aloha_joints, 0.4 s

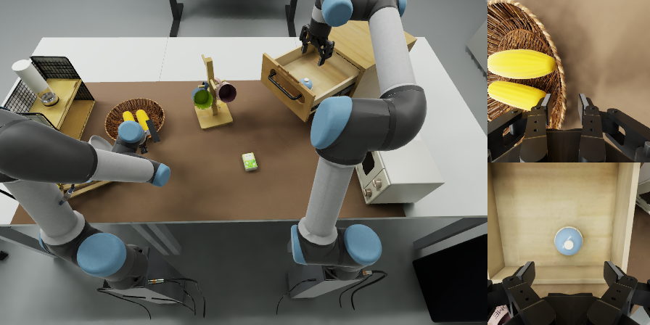R joints -185 -66 58 -81 -90 51, 668 -315 368, -1 0 -100, -83 -56 1, 83. L joints -205 -76 139 -175 -66 46, 518 401 66, 49 22 -84, -78 -33 -53, 32. Camera -193 -9 1022, 52 -3 -85, -4 -100 1
[-3.579, -1.329, 2.419, -3.053, -1.152, 0.811, 0.38, -3.234, -1.156, 1.009, -1.418, -1.569, 0.888, 0.97]

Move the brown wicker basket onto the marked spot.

[-3.543, -1.223, 2.388, -3.146, -1.167, 0.843, 0.34, -3.234, -1.156, 1.009, -1.418, -1.569, 0.888, 0.98]
